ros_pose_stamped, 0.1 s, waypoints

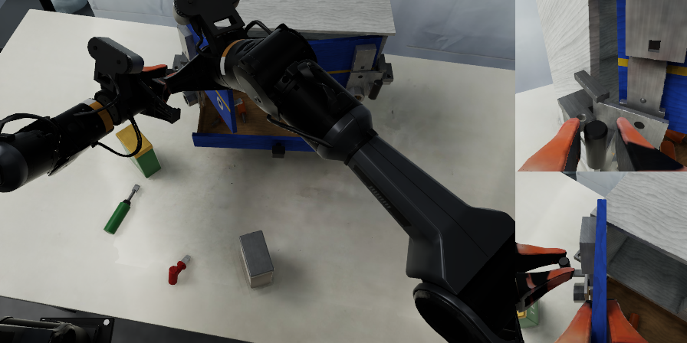R 400 118 288, 61 47 -64, 60 -80 -1, 8. L 437 212 200, 85 -42 -31, -45 -89 -1, 24. Camera 6 -3 704, 47 6 -88, 14 -99 1
right_pose: {position: {x: 0.3995, y: 0.1181, z: 0.2876}, orientation: {x: -0.861, y: -0.282, z: -0.400, w: 0.139}}
right_gripper: {position: 0.0081}
left_pose: {position: {x: 0.4367, y: 0.2120, z: 0.1996}, orientation: {x: 0.788, y: -0.189, z: 0.571, w: 0.131}}
left_gripper: {position: 0.0237}

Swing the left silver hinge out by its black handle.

right_pose: {position: {x: 0.4027, y: 0.1194, z: 0.2913}, orientation: {x: -0.863, y: -0.281, z: -0.397, w: 0.137}}
right_gripper: {position: 0.0000}
left_pose: {position: {x: 0.4366, y: 0.2110, z: 0.2005}, orientation: {x: 0.788, y: -0.192, z: 0.570, w: 0.131}}
left_gripper: {position: 0.0227}
